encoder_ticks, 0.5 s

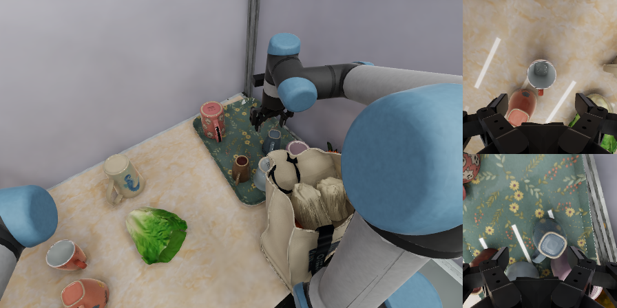R joints -208 -78 108 -120 -90 -7, 528 -435 141, 0 0 -100, -36 -93 0, 75. L joints -200 -82 100 -109 -90 -50, 548 251 217, 0 0 -100, 51 -86 0, 85. Camera 150 1 757, 48 -35 -81, -60 -80 0
-318,1158,3279,679,1022,1967,75,-222,1118,3187,813,1022,1477,85

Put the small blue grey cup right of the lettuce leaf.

-347,1170,3303,645,1023,1925,75,-222,1118,3187,813,1022,1477,85
